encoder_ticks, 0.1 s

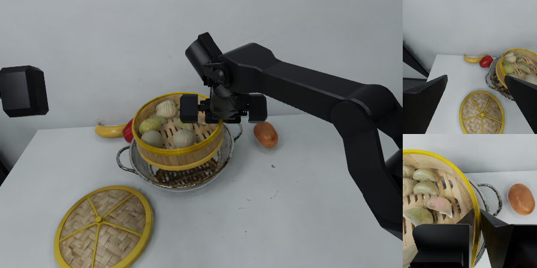R joints 32 132 123 -52 14 32, 497 -29 141, 52 5 -85, -3 -100 -8, 5. L joints 1 73 83 -50 -1 0, 357 306 335, 76 3 -65, 3 -100 -1, 86. Camera 35 3 549, 71 3 -70, -3 -100 -8
2413,3555,3445,1460,2204,2410,5,2059,2876,2991,1478,2036,2049,86

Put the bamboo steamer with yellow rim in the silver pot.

2413,3550,3432,1470,2207,2414,0,2059,2876,2991,1478,2036,2049,86
